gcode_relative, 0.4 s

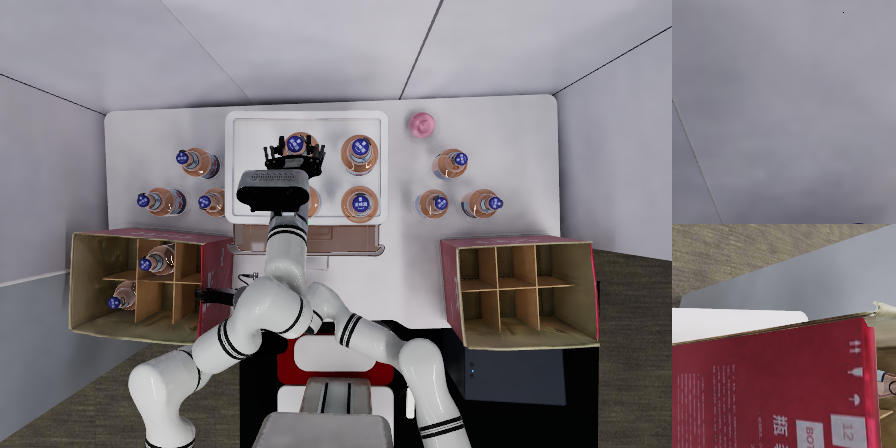R 309 262 255, 1 76 -64, 5 64 76, 23. L 595 33 503, 74 1 -68, 1 -100 0, 41. Camera 483 -62 1400, -2 3 -100, -2 -100 -3

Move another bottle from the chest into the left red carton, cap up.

T1 G91 G1 X0.0 Y0.0 Z0.0 A0.0 B0.0 C0.0 S0.0
T2 G91 G1 X1.1 Y-0.4 Z-1.5 A-0.1 B-0.2 C0.2 S0.0
